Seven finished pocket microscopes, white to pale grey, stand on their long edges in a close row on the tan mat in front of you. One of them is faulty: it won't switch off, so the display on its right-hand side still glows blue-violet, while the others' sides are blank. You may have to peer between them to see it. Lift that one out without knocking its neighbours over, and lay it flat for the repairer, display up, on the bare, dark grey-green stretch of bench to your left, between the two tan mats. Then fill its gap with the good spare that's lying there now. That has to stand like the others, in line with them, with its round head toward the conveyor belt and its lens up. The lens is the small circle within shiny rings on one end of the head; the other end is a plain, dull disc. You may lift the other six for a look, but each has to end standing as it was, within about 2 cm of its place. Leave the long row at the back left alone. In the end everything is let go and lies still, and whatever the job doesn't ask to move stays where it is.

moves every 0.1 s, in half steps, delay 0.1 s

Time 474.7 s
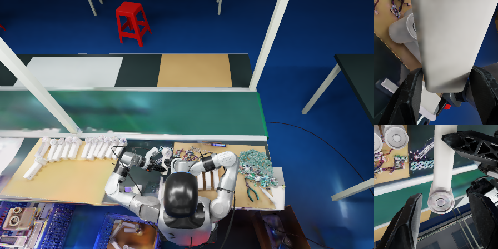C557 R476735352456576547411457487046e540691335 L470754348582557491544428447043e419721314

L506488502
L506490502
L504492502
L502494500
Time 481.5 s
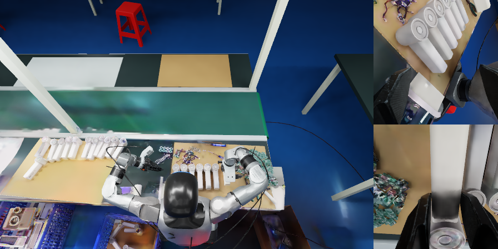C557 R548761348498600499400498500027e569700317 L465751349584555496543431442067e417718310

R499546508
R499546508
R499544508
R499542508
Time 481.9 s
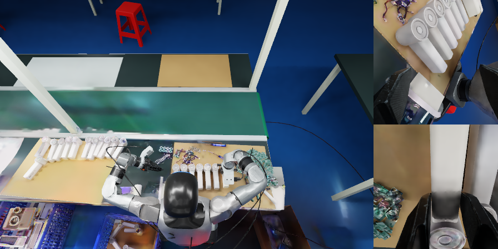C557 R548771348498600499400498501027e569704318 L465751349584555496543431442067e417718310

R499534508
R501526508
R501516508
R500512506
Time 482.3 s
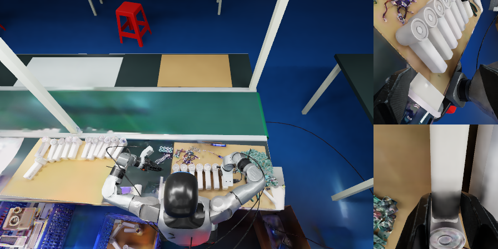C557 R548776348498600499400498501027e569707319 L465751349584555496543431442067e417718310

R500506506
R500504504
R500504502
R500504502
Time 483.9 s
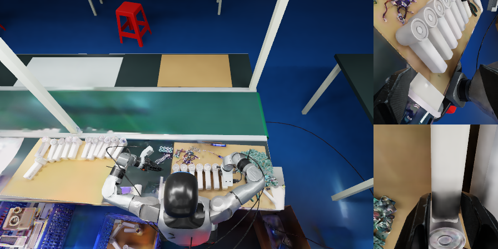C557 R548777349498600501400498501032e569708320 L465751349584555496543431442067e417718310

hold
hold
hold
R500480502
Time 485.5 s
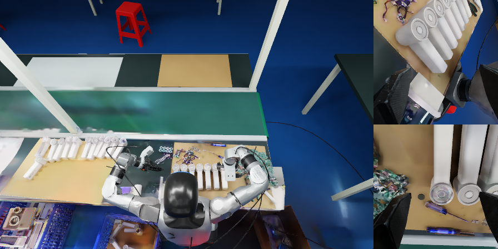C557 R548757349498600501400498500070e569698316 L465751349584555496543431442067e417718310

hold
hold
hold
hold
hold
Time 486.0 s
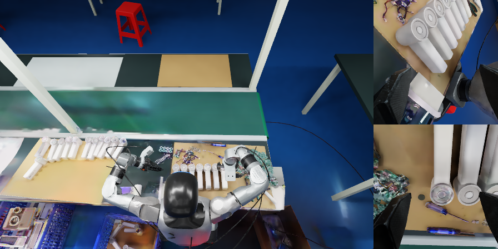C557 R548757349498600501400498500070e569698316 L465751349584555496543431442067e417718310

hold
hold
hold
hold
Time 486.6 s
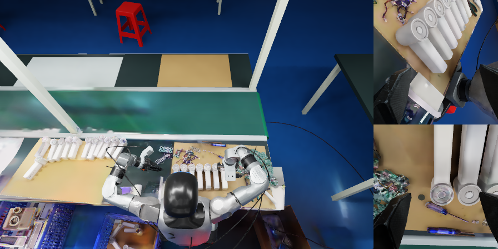C557 R548757349498600500400498500070e569698316 L465751349584555496543431442067e417718310

done
